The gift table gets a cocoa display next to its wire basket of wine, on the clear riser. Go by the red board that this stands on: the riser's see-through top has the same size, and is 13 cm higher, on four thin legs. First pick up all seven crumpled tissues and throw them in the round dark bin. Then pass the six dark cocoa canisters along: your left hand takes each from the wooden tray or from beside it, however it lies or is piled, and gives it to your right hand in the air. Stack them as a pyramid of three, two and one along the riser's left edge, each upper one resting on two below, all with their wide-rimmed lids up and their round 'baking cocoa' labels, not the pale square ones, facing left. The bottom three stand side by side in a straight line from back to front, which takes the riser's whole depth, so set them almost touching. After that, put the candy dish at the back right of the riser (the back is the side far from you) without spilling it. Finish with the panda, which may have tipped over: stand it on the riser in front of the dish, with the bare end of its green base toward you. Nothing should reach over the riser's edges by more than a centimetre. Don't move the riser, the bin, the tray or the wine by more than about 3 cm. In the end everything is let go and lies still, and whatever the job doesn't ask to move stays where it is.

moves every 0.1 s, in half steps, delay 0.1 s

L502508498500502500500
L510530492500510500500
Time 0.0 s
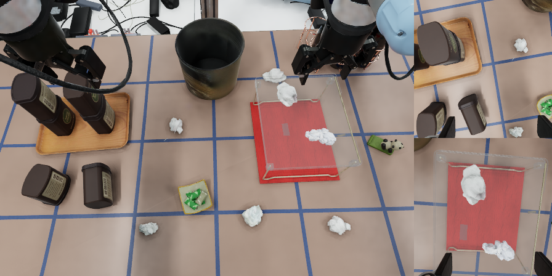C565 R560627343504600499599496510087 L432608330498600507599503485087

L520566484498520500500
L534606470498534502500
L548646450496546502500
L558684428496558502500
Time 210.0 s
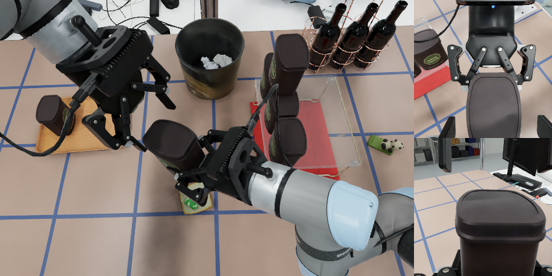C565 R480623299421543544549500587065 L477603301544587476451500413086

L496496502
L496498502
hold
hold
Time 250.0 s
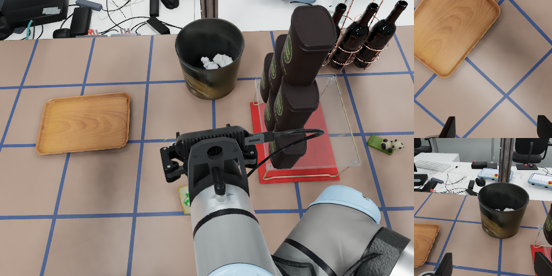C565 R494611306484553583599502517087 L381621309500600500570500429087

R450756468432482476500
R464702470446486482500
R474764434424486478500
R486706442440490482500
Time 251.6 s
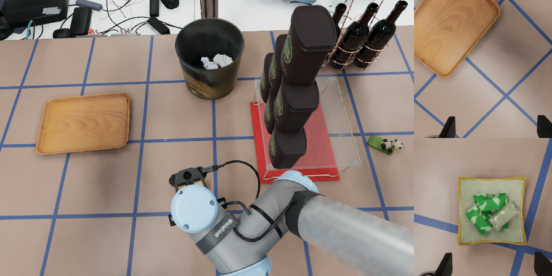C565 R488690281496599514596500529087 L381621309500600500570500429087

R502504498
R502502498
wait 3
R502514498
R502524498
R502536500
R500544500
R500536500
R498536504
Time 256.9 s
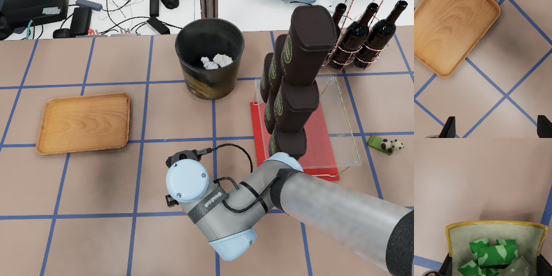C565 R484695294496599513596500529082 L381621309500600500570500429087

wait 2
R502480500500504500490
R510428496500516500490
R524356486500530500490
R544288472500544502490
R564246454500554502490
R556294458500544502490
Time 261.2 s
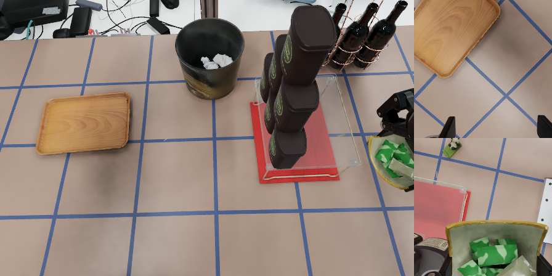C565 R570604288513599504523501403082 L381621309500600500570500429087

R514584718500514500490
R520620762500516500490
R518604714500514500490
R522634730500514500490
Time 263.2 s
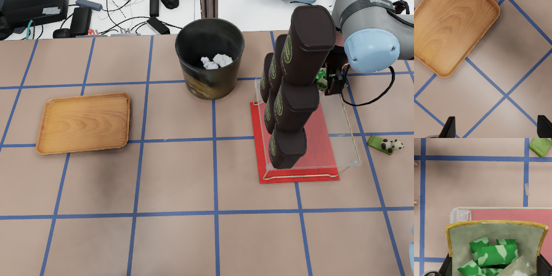C565 R579661367514599501503501400082 L381621309500600500570500429087

R498494496
R498494496
R498494496
R498494496
R498494496
R498494496
R498496498
hold
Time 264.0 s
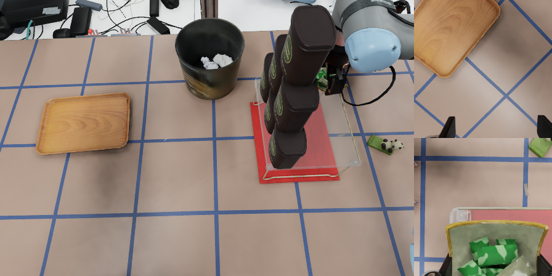C565 R579661366514599501503501400082 L381621309500600500570500429087

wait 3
R500514500
R500526500
R500532500
R500538500
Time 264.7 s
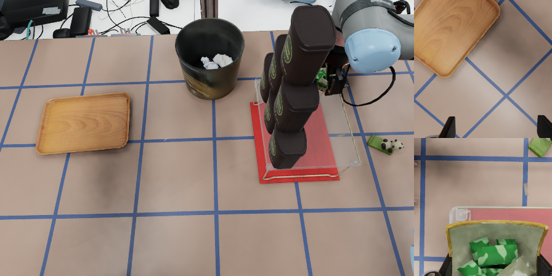C565 R578662366514599501504501400082 L381621309500600500570500429087

R500538502
R500536502
R500534502
R500528500
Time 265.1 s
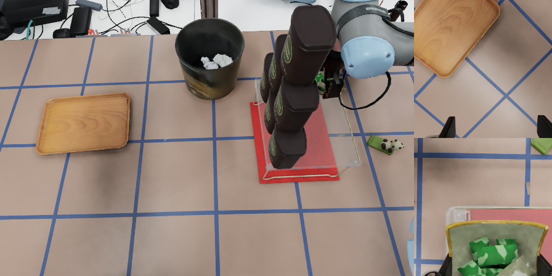C565 R578666366514599501504501400082 L381621309500600500570500429087

R500524500
R500516500
R500512500
R500510500500500500514
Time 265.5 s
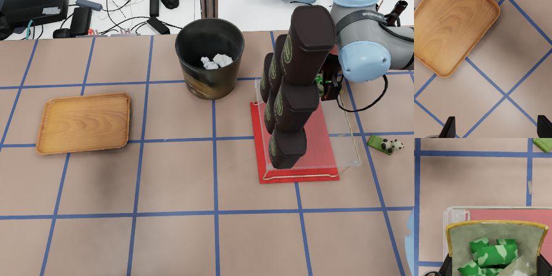C565 R578668366514599501504501400082 L381621309500600500570500429087

R500508500500500500505
R500506500500500500505
R500506500500500500505
R500494500500500500505
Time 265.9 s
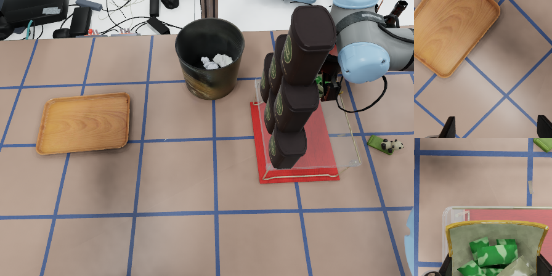C565 R578668366514599502504501400087 L381621309500600500570500429087

R500480500
R500472500
R498460502
R498454502
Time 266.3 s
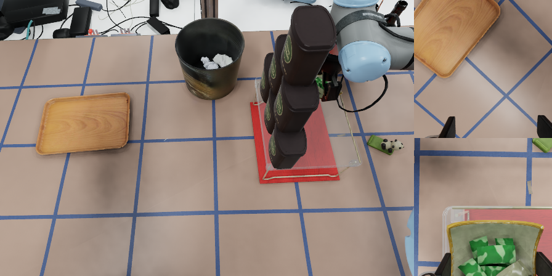C565 R578667366514599501504501400087 L381621309500600500570500429087

R498450502
R498448500
R498448500
R498454500
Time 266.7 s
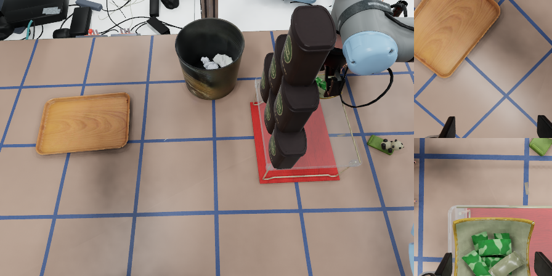C565 R578661366514599501504501400087 L381621309500600500570500429087

R498466502
R500476502
R500486502
R500490502
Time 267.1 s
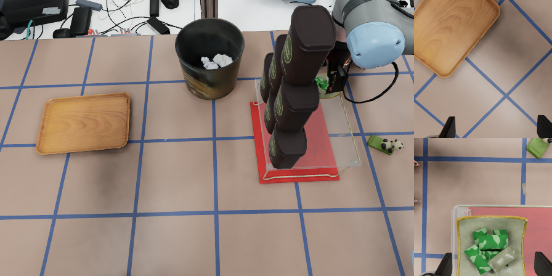C565 R578657366514599501504501400087 L381621309500600500570500429087

R500494500
R500496500
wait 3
R510496498498496500500
R534490492496486502500
R568482484494474504500
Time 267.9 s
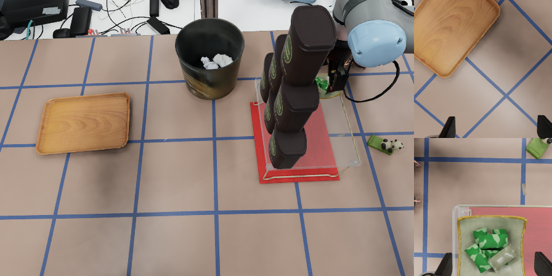C565 R578657366514599501505500400087 L381621309500600500570500429087

R600474474492462506500
R618472464492454506500
R618472460492452506500
R598476466494460506500
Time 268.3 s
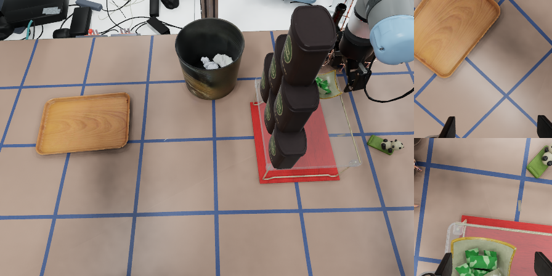C565 R590653363512599500521498402087 L381621309500600500570500429087

R568484474496472504500
R542490484496482504500
R522496492498492502500
R510498496
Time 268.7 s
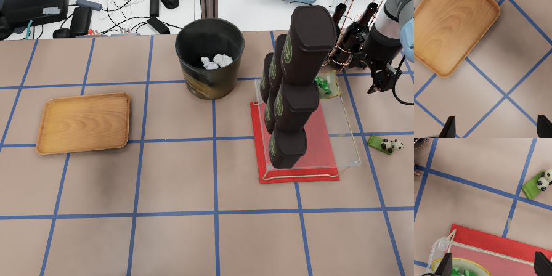C565 R598651360510600500532497405087 L381621309500600500570500429087

R504500498
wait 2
R506504498500498500500
R518514494498492502500
R534528488498484502500
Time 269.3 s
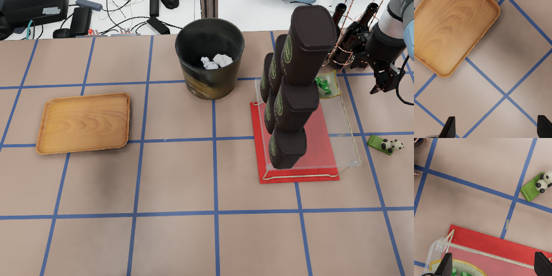C565 R599651360510600499533496406087 L381621309500600500570500429087

R556546480498476504500
R576562470496466504500
R592578458496458506500
R604590448496452508500
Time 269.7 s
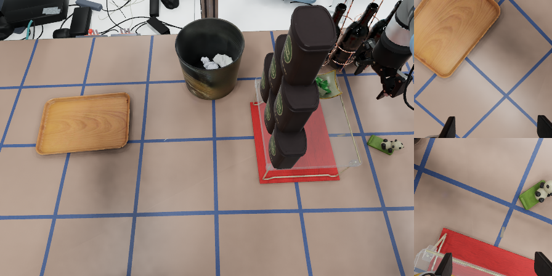C565 R606657357508600499543496410087 L381621309500600500570500429087

R612598436496446508500
R614602426498444508500
R614602420498442508500
R608600414500442508500
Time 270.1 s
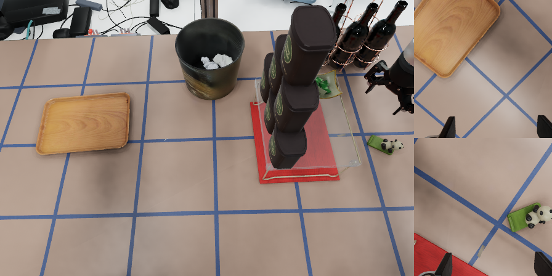C565 R620669349505600499562496422087 L381621309500600500570500429087

R598594414500444508500
R586584416500448508500
R572574424502454506500
R556560436502462506500
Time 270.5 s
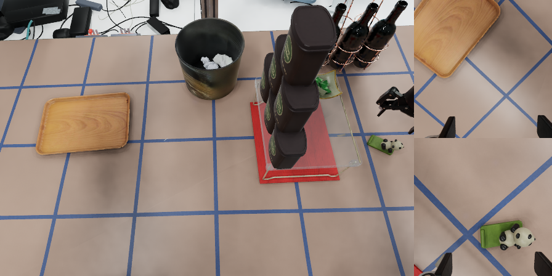C565 R631680339502600499578498438087 L381621309500600500570500429087

R540544452502472504500
R524528468500482502500
R514514482500490502500
R508506492
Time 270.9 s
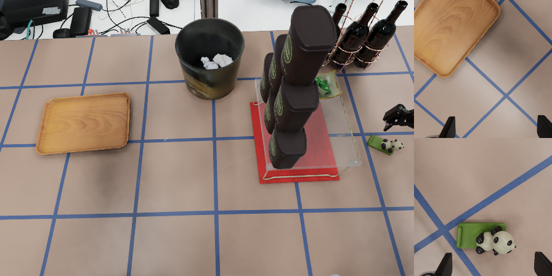C565 R636685333500600500585500447087 L381621309500600500570500429087

R504502496
hold
hold
hold
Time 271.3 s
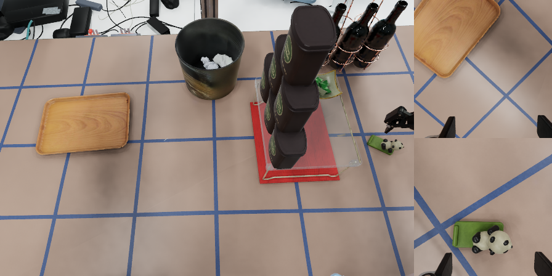C565 R636686333500600500585500448087 L381621309500600500570500429087

hold
R500514500500500500487
R500524502500500500487
R500536502500500500487
R500546502
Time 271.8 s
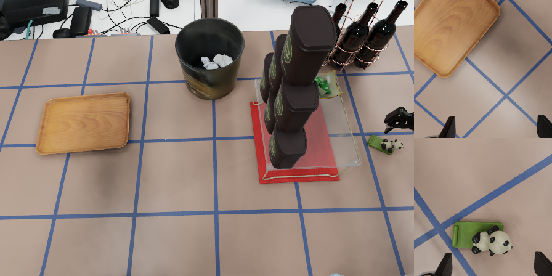C565 R636687333500600500585500448077 L381621309500600500570500429087

R500546500
R500546500
R500544500
R500540500
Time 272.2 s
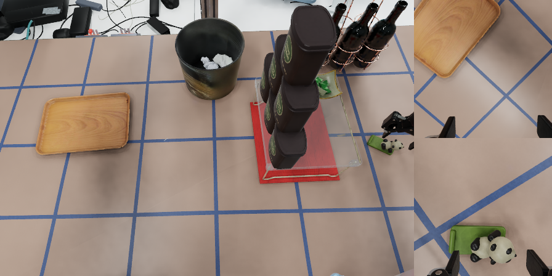C565 R637692333500600500585500448074 L381621309500600500570500429087

R500532500
R500528500
R500524500
R500518502
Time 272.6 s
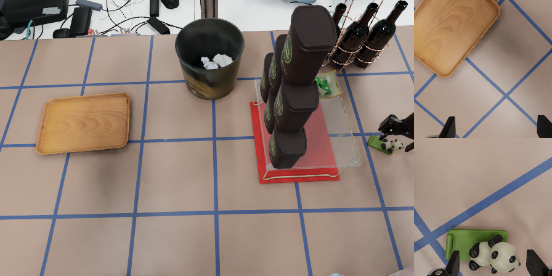C565 R637695333500600500585500448074 L381621309500600500570500429087

R500512502
R500508502500500500460
R498506500500500500460
R498504500500500500460
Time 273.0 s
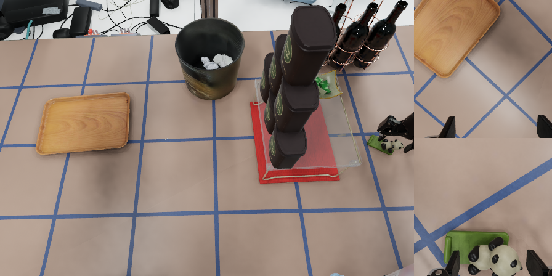C565 R637697333500600500585500448074 L381621309500600500570500429087

hold
R498502500500500500460
R498502500500500500460
R498502500500500500460
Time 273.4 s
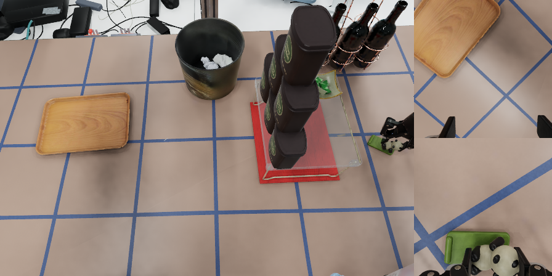C565 R637697333500600500585500448049 L381621309500600500570500429087

R498502500500500500460
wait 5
R500502500
R500504500
hold
hold
hold
R498492498
R498480498
R498468498
R500458500
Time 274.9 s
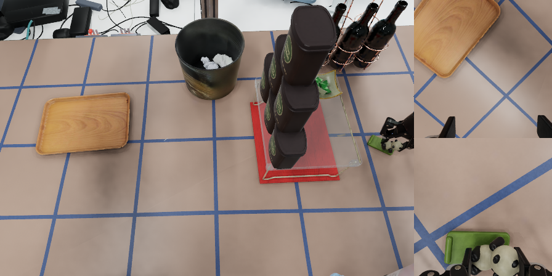C565 R636696332499600500585500448049 L381621309500600500570500429087

R502452502
R502460502
R502472502
R502482502
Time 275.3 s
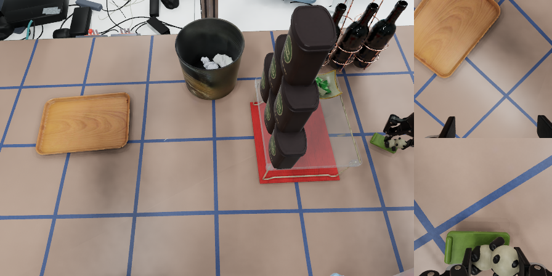C565 R636691332499600500585500448049 L381621309500600500570500429087

R502490502
R502494502
R502496502
R502496502
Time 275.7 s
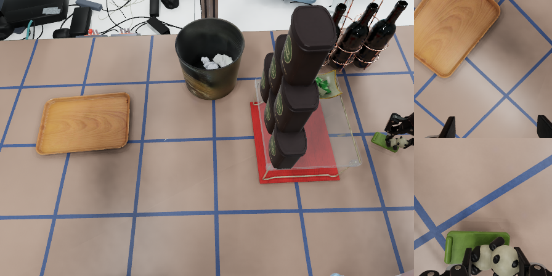C565 R636690333500600500585500448049 L381621309500600500570500429087

hold
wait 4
R496490504500494500490
R486462510500480500490
R470422518500462500490
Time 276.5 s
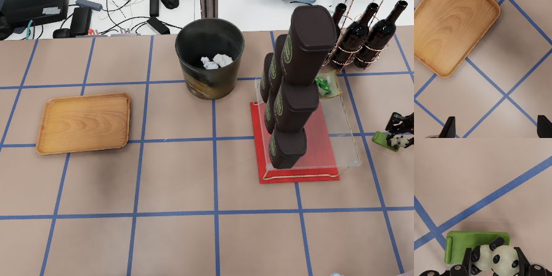C565 R636689333500600500586500449049 L381621309500600500570500429087

R452376524500440500490
R434338524500422500490
R420312520500412500490
R414304510500410500490
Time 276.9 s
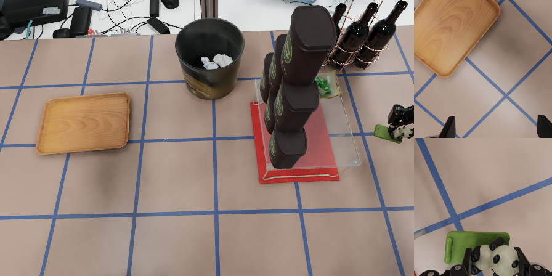C565 R630674336499600500596501473049 L381621309500600500570500429087

R416318500500418500490
R432356494500434500490
R452402494500456500490
R470442494500474500490
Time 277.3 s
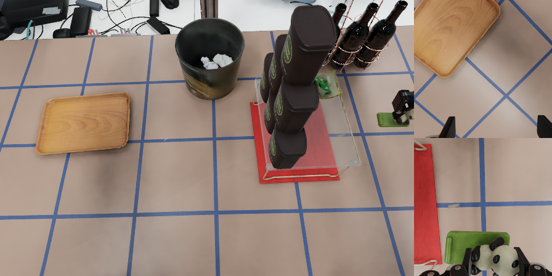C565 R622655336499600500600501502049 L381621309500600500570500429087

R484470496500486500490
R492486498500494500490
R496494500
hold
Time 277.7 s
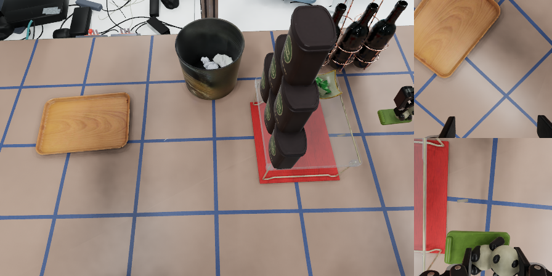C565 R620650336499600500599501510049 L381621309500600500570500429087

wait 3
R496502500500496500490
R490504500500488500490
R478504500500476500490
R464506500500462500490
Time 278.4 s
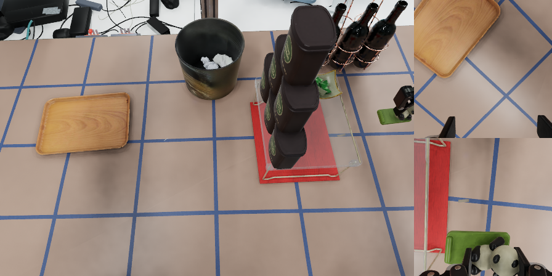C565 R619650336499600500599501512049 L381621309500600500570500429087

R450510498500446500490
R436510498500432500490
R424512496500418500490
R414514494500408498490
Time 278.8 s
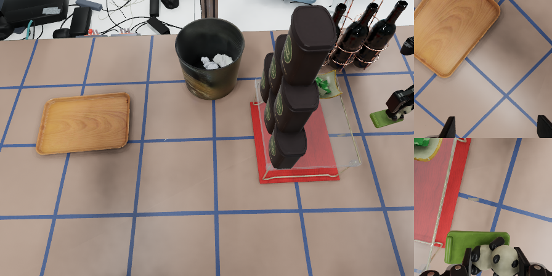C565 R612651336499600500593501536049 L381621309500600500570500429087

R406514492500400498490
R402516490500394498490
R398516488500390500490
R398516486498390500490
